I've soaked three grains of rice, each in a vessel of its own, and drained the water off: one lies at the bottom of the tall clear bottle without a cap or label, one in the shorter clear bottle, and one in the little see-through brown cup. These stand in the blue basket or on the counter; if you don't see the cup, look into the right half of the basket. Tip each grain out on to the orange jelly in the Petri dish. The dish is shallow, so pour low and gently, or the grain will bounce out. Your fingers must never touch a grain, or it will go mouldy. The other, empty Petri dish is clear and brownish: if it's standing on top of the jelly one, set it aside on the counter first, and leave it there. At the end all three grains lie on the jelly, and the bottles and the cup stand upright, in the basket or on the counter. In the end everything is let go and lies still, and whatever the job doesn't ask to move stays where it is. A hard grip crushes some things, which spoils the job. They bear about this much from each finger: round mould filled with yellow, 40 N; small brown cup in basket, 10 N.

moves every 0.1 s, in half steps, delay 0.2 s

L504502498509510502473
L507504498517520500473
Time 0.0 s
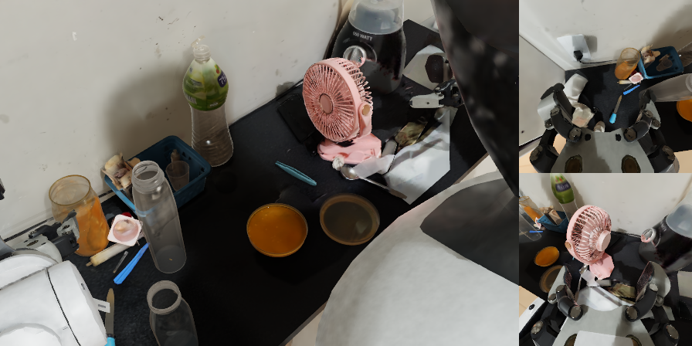C549 R568635427413529540543504590121e637645329 L422624330451554569582502557120e461639223

L518514486531524488483
L525512479545528479500e608530431
L533514465550524473500e626528437
L537514457548518469500
L558512448551516468500
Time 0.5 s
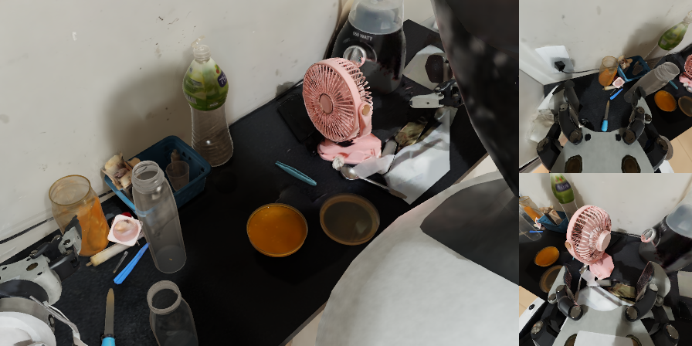C549 R568635427413529540543504590121e637645329 L430622329475529592593479531094e480643213

L574512440551514471500
L587530433540512483500
L592540429532510494500
L586562432516510509500
L578580436505510521500
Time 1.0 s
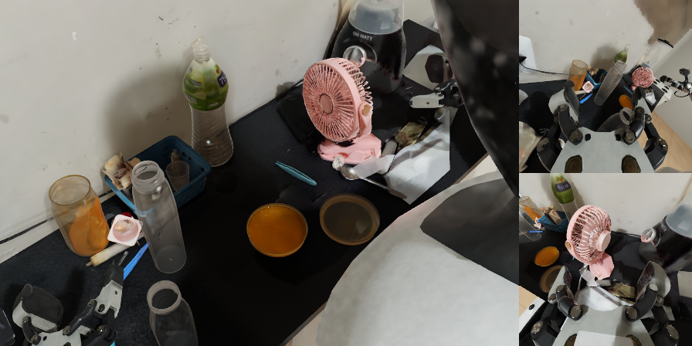C549 R568635427413529540543504590121e637645329 L450624315493490599590457502094e511643204

L562596446495510531500
L548608456490508537500e476438418
L545616473483516542500e449454427
L539624484481518543500e454480461
L524592501487514530500
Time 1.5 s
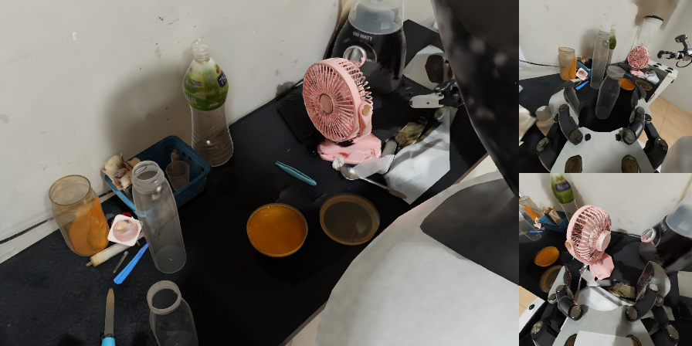C549 R568635427413529540543504590121e637645329 L464645304504492600599485495094e523634197

L511550516495510516500
L501514516500506507500e460500490
L497502508e471492486
hold
hold
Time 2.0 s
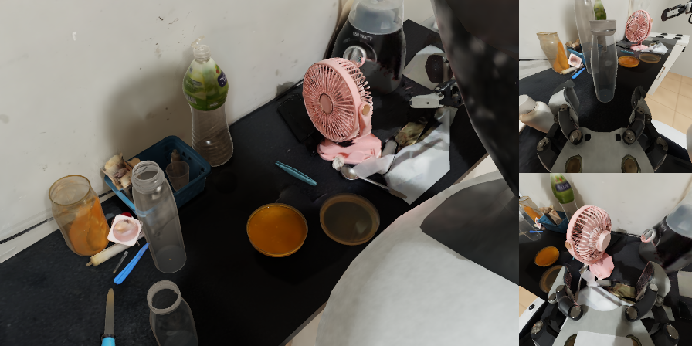C549 R568635427413529540543504590121e637645329 L466658305512500599599500488094e515634193

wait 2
L503502520
L506504539
L506498559e460516507
L506496569e445516507
L512500561
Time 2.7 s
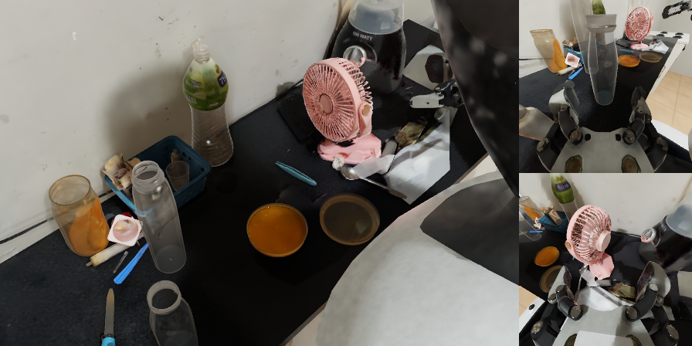C549 R568635427413529540543504590121e637645329 L467659312511500599599499489094e512635195

L510496554
L502494531503500500460e469504505
L500492513503500500460e466492489
L502500501500502503460
L502498501502500501460
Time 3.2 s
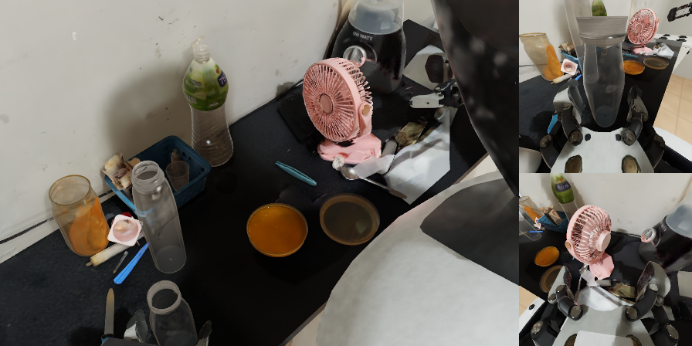C549 R568635427413529540543504590121e637645329 L468659322512500599599499488063e504638196

L499498502500500500460
L499498502500500500460
L500498500502500501460
hold
hold
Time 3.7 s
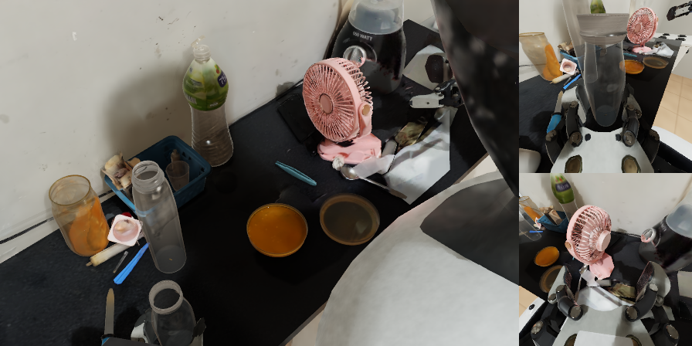C549 R568635427413529540543504590121e637645329 L469659322512500599599500488059e502637195

hold
L500486503498500499490
L502474501
L523468512494504485490
L546476522487506473490e484490491
L579476538483512460490e481498499
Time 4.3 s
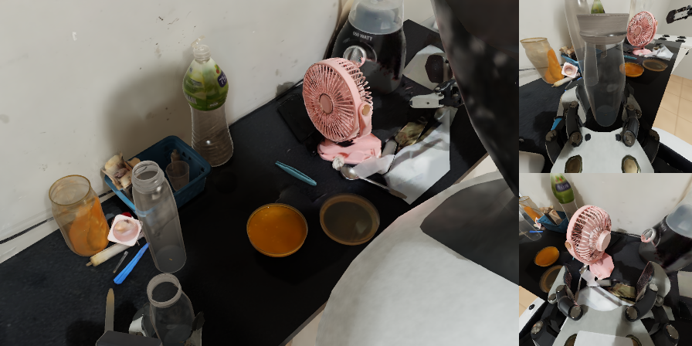C549 R568635427413529540543504590121e637645329 L469655323512502599599495488059e501637196

L600482549475516449490
L603480556475518447490
L600484557476518445490
L595494553473516445490
L593502549470516446490
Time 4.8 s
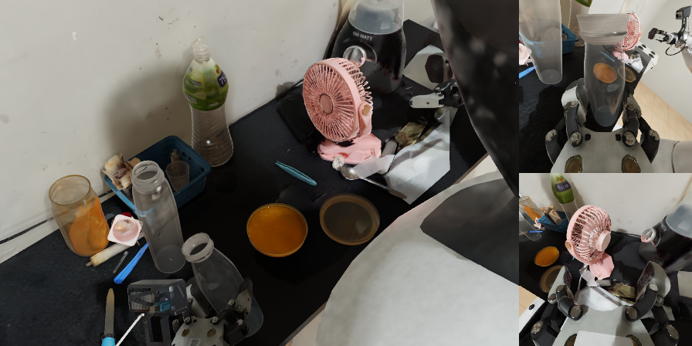C549 R568635427413529540543504590121e637645329 L491652335527515595584449484059e498641201

L591514548468518449490
L590526550465518449490
L592540551464514451490
L596548551463514453490
L591546545463512455490
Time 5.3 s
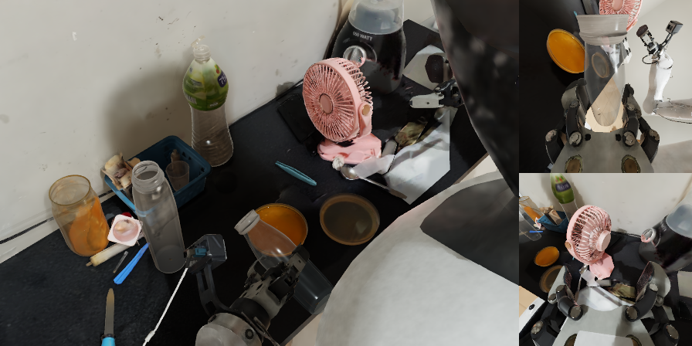C549 R568635427413529540543504590121e637645329 L514658347549525583549413498059e498650217

L579538541467510461490
L554524528475508469490
L533512519485506476490
L513504510493502490490
L502502504
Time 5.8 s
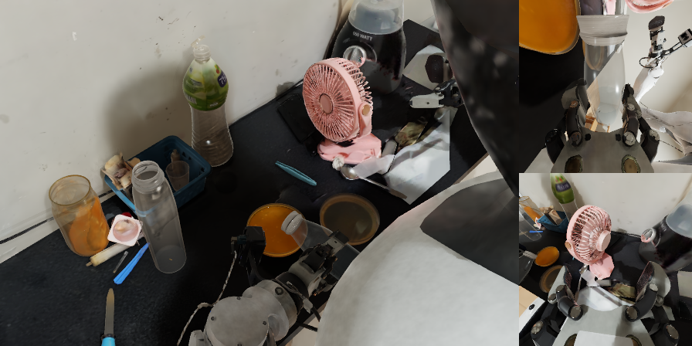C549 R568635427413529540543504590121e637645329 L531666355565527572519404519059e503655232

hold
hold
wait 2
L499496502492500491490
L498490503483500480490
L492486507482498477490
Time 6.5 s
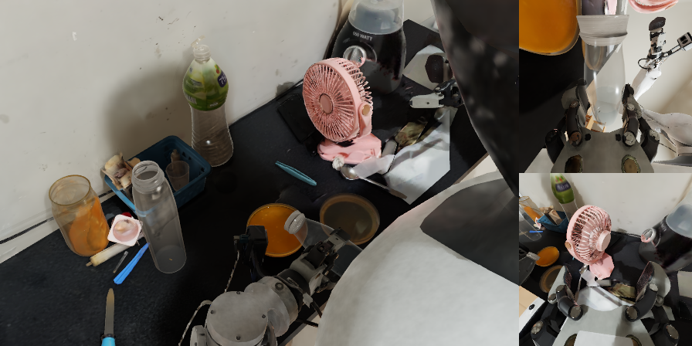C549 R568635427413529540543504590121e637645329 L532666355566528570516404523059e504655235

L490488507481498479490
L491488506485500484490
L491488506491500488490
L492490507492498491490
L494490505492498491490
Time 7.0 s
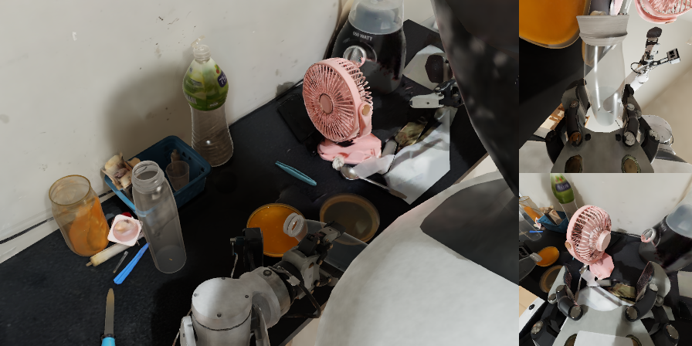C549 R568635427413529540543504590121e637645329 L531663357570526566500407536059e504656239

L494486505493500490490
L492488504491500488490
L491488506490498487490
L491486508488498486490
L490484510486500485490
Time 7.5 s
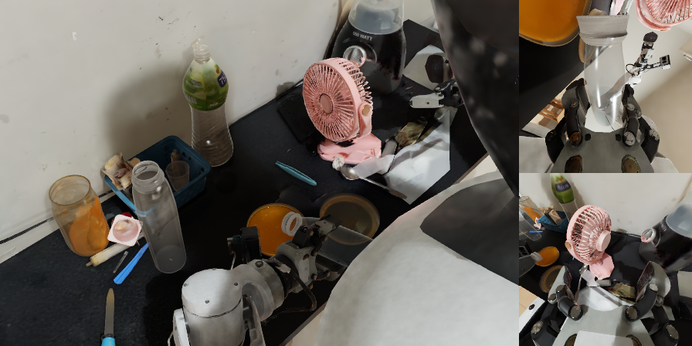C549 R568635427413529540543504590121e637645329 L530660358572525564491411545059e504656242

L488482509485500484490
L487482510486500482490
L486482512486498482490
L485484514483498482490
L486484512484500481490
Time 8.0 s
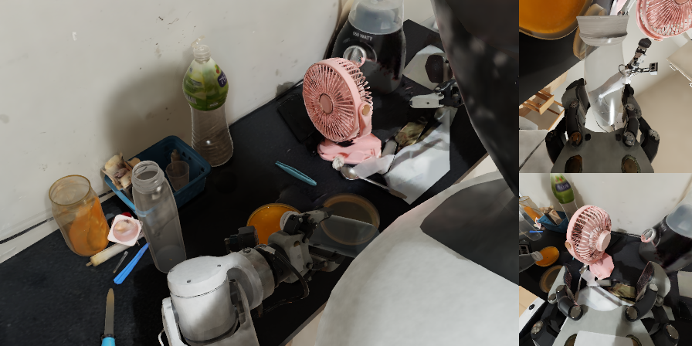C549 R568635427413529540543504590121e637645329 L527656360576523561479420556059e504656247

L490490507493500490490
L492498504
L497500500
hold
hold
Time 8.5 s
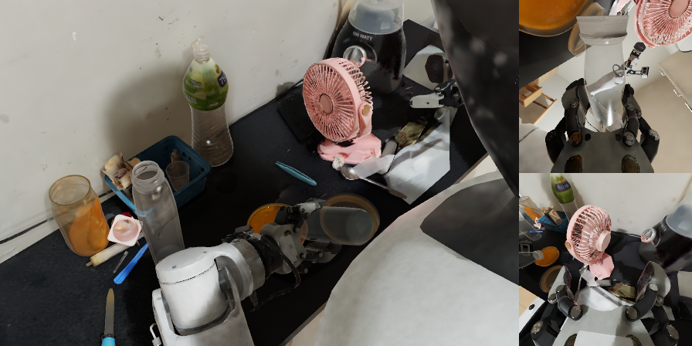C549 R568635427413529540543504590121e637645329 L526654361578521559473426562059e502656249

L495486486502500504490
L490472473506500509490
L470472436517500520490
L451480404524500528490
R496488489504494505475 L425492397527494535490
R491474478509486512475e514488495 L411496402527492537490e455476379
R481448456519480519484e512490487 L394502419522484541490e456470388
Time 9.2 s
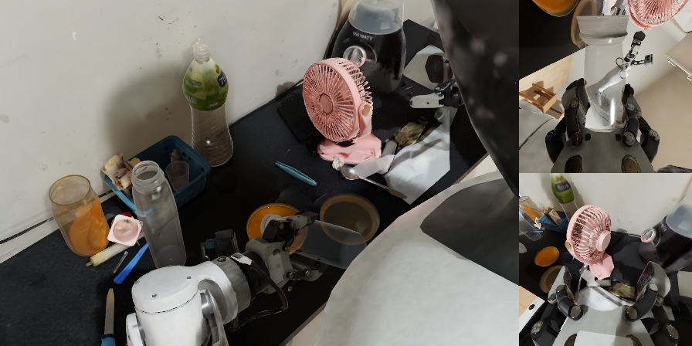C549 R567634426412527538541504591112e637645328 L516647345573525564489412547059e497654236

R471430439525476521500 L383508433518478543490
R450422423526474522500 L377504448512474544490
R436424418526474522500 L370506461509468544490
R417440414525474521500 L365504477506464549490
R408456417521476518500 L365506487500462550490
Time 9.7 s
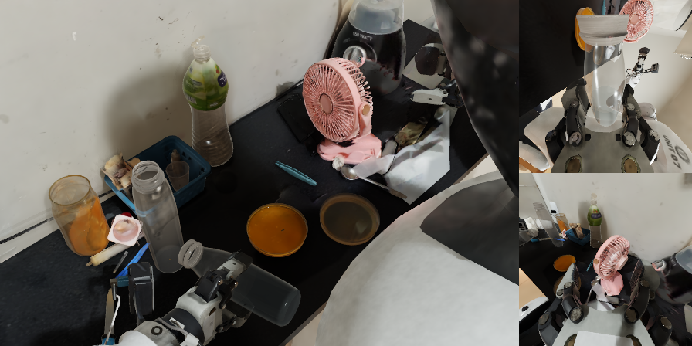C549 R557617410402504521521490597097e635646325 L486647331546536581517407532059e491649215

R396476418515478514500 L367502498498460553490
R392494417511480508500 L369504505494458555490
R391508422507482508500 L382502512491460556490
R392518425504484508500e453522483 L390500518491462556490
R391532429499486504500e457518478 L402500525488464556490
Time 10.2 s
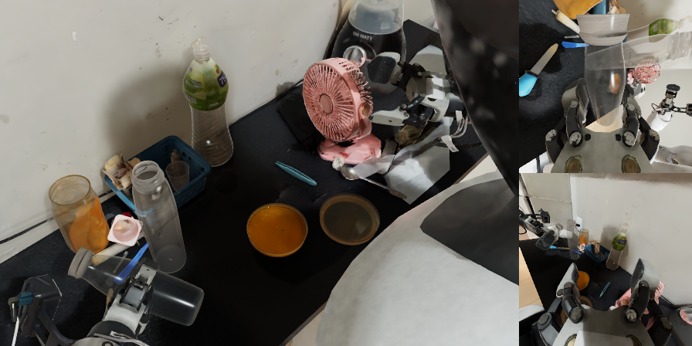C549 R532614390400493504506479598097e624652322 L450649331491549587545425547059e488646211

R392544430494488501500 L411504526486466556490
R397550434492490501500 L424506528484468558490
R400556436490492500500e463510473 L431510529484468558490
R402564440487494498500e484502485 L447516528486472559490e505522554
R405576437486494495500 L455522524486472559490e529530559
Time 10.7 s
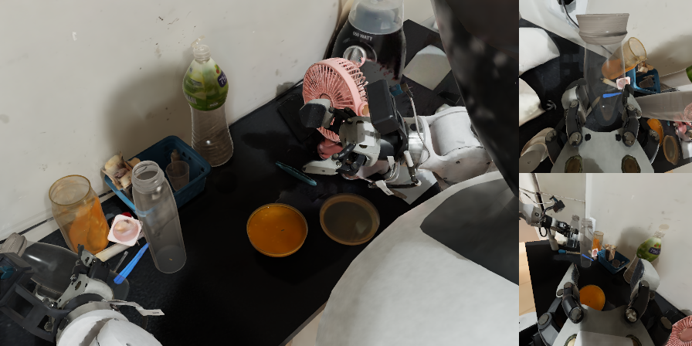C549 R506626375400493497499482598097e612657316 L425649336439540568556461573059e481647218

R407578441483496492500 L474534518487474558490
R407576444482496494500e481506509 L485534514490476560490
R405572450485498494500e485508524 L497536510492484544490e565524540
R407576448487496490500 L502534507494490528490e569520534
R425544464489498494500 L501536496497494510490
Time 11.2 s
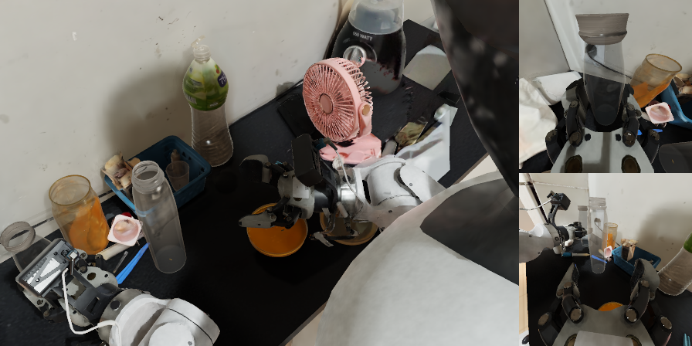C549 R482646362400499496496495600097e605658314 L417653340413503549549497587059e487652229

R441520482493498500500 L502536494
R469506495e482504514 L502520494498500499525e529504504
R490502497e499502512 L502512497498500499525e526504505
L502510494500498497522
L501508496500500500506
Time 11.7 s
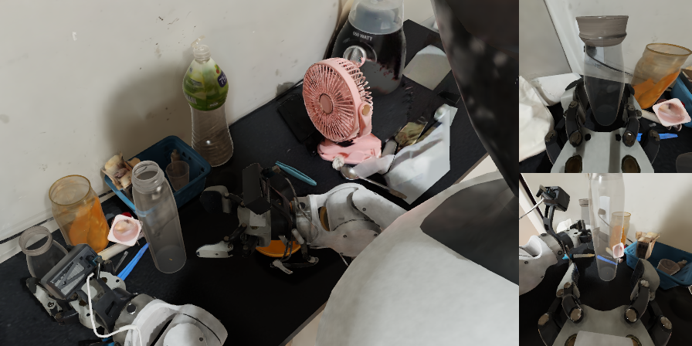C549 R471652357400500495495500600097e599660316 L417658340412499547547500588078e496655233

L501508496
L501510496
L501506498
hold
hold
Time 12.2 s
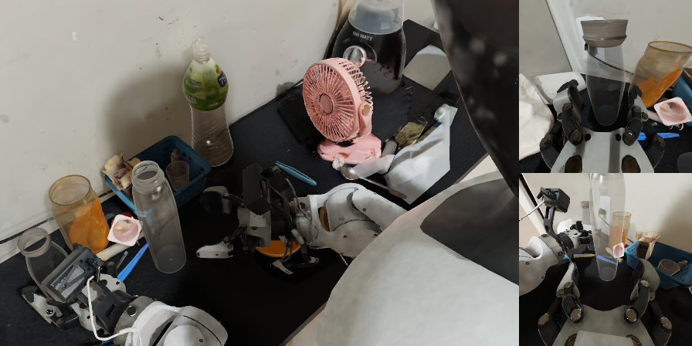C549 R471652357400500495495500600097e599660316 L417658339412499547547500588083e497655233

hold
hold
L513488492498502496500
L527476487495504494500
R478500499 L547450477493508492500e527494460
R458500499 L561438471491512488500e535490453
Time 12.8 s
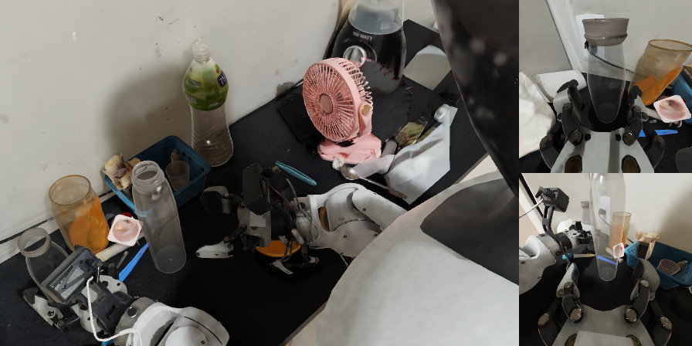C549 R471652357400500495495500600097e597660317 L419657338412503548548501588083e497654231

R438496496 L557426473487518478500
R428498496 L550416483482524474500
R434498496 L540404490483524475500
R445496497 L532402497483524475500
R470496497500500500460 L519418501489520484500
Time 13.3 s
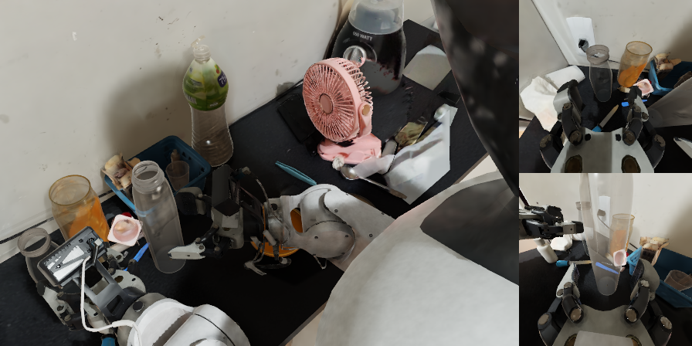C549 R457652357400501495495500600097e589660319 L433642333426530560563502578083e496653224

R488496499500500500460 L509432502496512492500
R497500500501500498460 L502466501498506496500
R500500500500500500460 L498476503
R500500500500500500460 L499490502
R500500500500500500460 L500492500
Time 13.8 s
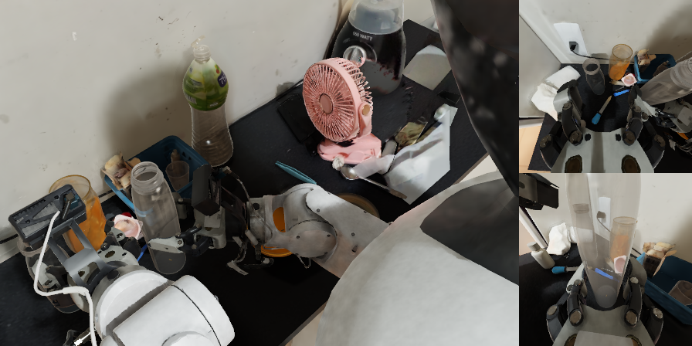C549 R453652357400501495495500600062e584660321 L437632333436541564571500571083e488653231

R500500500500500500460 L500492500
L500496500
hold
hold
hold
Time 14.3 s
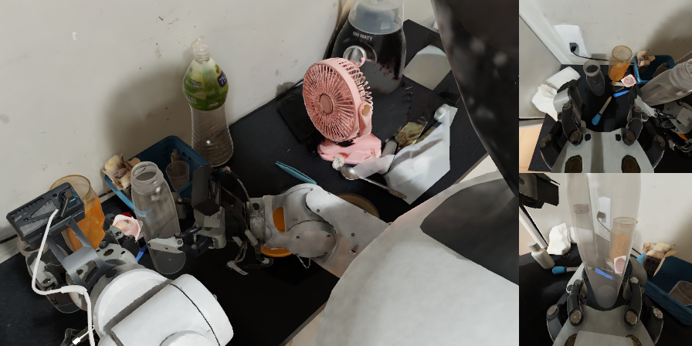C549 R453652357400500495495500600062e584660320 L436631333435541565571500571083e487653231

R500488500498500499490
R501476498
R525466493485498496490
R548466489470496493490
R579470481456496489490
R599476474446494485490
R597490473441494482490e552494464
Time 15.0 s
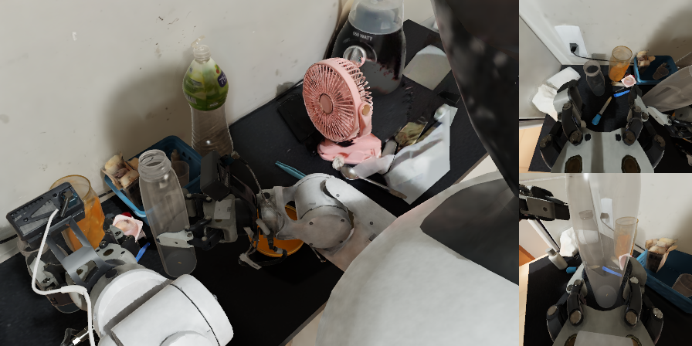C549 R462646353401506490492521597062e587659314 L436631333435540565571500571083e487653231

R589500474441494479490e549494477
R581518471443492476490
R576526472442494474490
R580542472440496473490
R586550472443498473490
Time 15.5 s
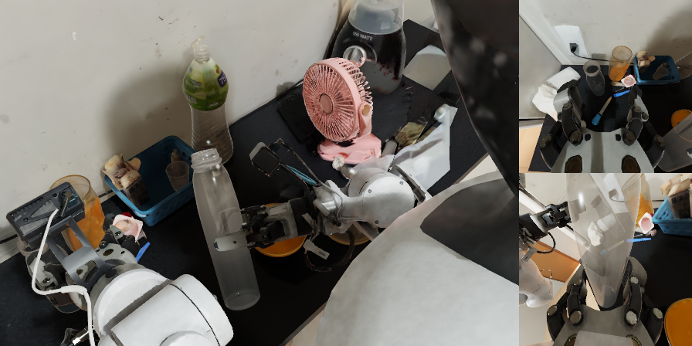C549 R484648346404518477496570571062e598657305 L436631333435540565571500571083e487653231

R594560470444498471490e582482491
R600564469444498471490e597478500
R599562471450498473490
R590550472453500475490
R564534480466500482490e568476508
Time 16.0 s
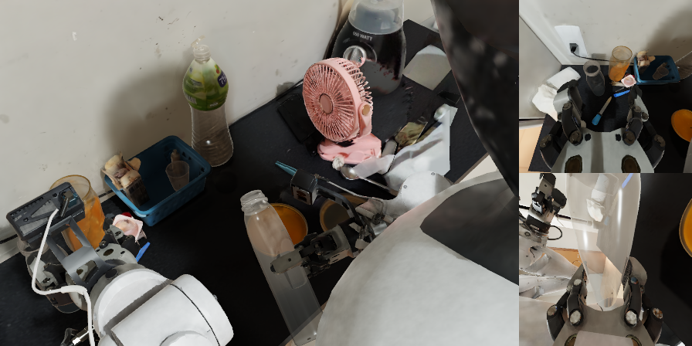C549 R507661338410524464515595528062e613653302 L436631333435540565571500571083e487653231

R544520488478498489490e567480527
R523512489492496494490
R507506498
hold
hold
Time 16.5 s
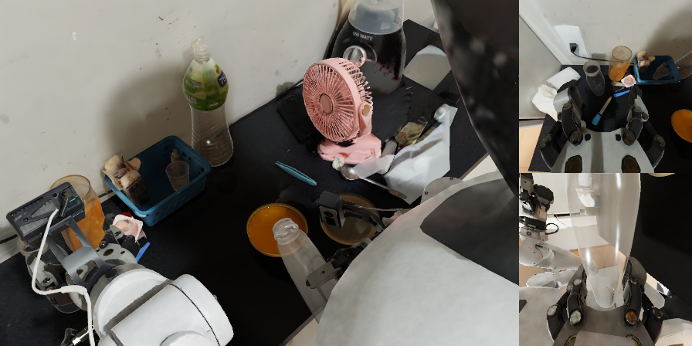C549 R516666335412526459523597511062e623649302 L436631333435540565571500571083e487653231

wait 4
R499490502486500495490
R498482503476500489490
R497480508476500489490e517506545
R497478510476500489490e524504555
R499486504481498489490
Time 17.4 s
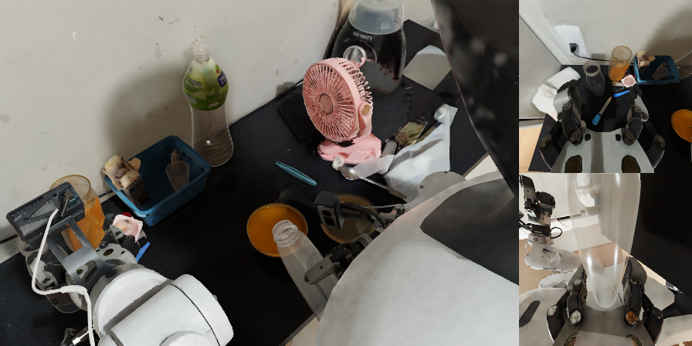C549 R516663336413524456528596497062e623650306 L436631333435540565571500571083e487653231

R496488505488500493490
R496488505488500496490e513500532
R496486505488500496490e519498539
R499492504490498493490
R498488503488498493490
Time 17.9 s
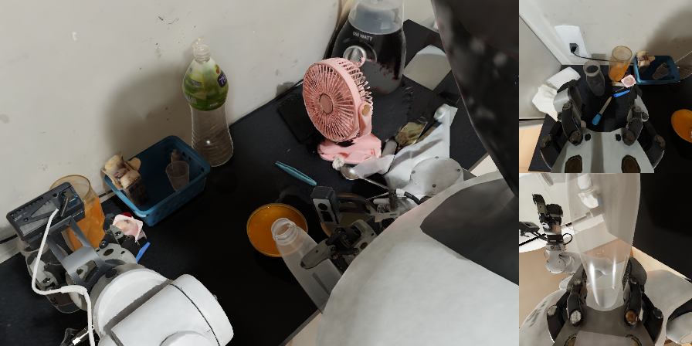C549 R515660337415523453535592483062e626651315 L436631333435540565571500571083e487653231

R497484508485500494490
R496480509483500492490e501502533
R495478514482500491490e502502541
R495480514483498490490
R492478517480500490490
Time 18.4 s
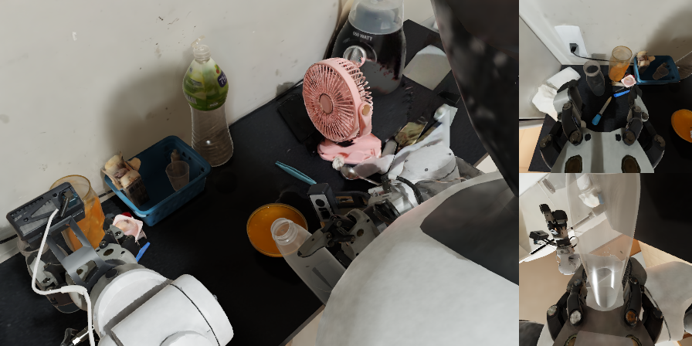C549 R514655339417522449541586470062e626652321 L436631333435540565571500571083e487653231

R492476517479500492490
R491476518479500492490e490504537
R490476520479500492490e508494556
R494492511489500494490
hold
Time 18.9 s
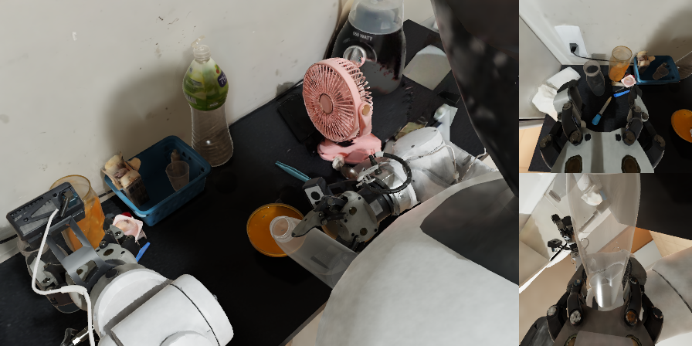C549 R512649344418518445547575454062e624653329 L436631333435540565571500571083e487653231

hold
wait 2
R498490503513500500490
R495480506524502501490
R482466524545502506490
R471464539560502512490e504484572
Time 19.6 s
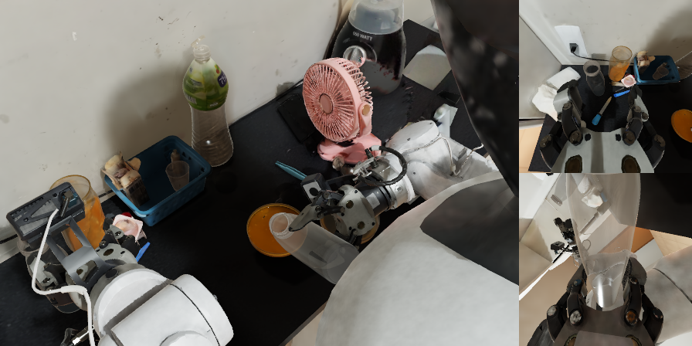C549 R512648344418523447548578459062e625652336 L436631333435540565571500571083e487653231

R462464551568502516490e504478585
R462472554568502516490
R461474563569504518490
R460476565567506517490
R462482569565510516490 L507508520498504499470e507504520
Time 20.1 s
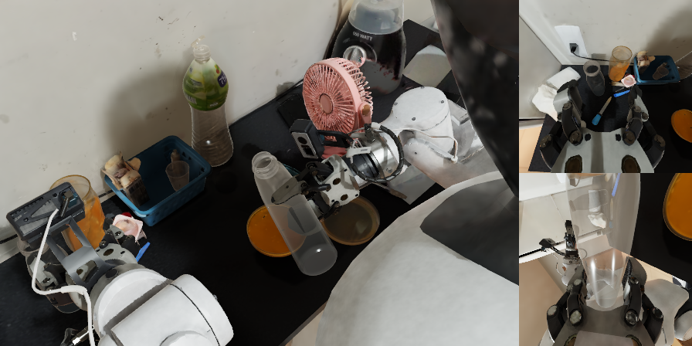C549 R503641358412537469536593509062e625648349 L436631333435540565571500571083e487653232

R466482569565512516490 L515514544497508498470e504506535
R470488570565518513490 L532516581498516496480
R472492571565520513490 L547518607499522494500
R477498568563522509490 L561514622500528493500
R483506570561528505490 L565508623503532492500
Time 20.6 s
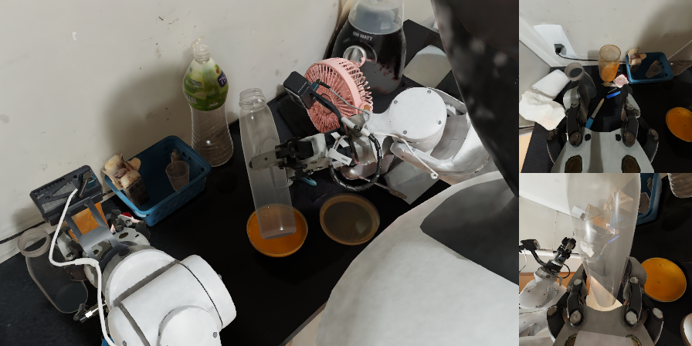C549 R494637378406533504529577557062e624645357 L443635347444544570578500563054e487654241

R487512568560530500490 L565508623504534495500
R491518566558530496490 L564514622501536496500
R494524562558530493490 L558526620494538495500
R495530561557532490490 L549534621490538497500
R494538548556528489490 L527548612478534499500
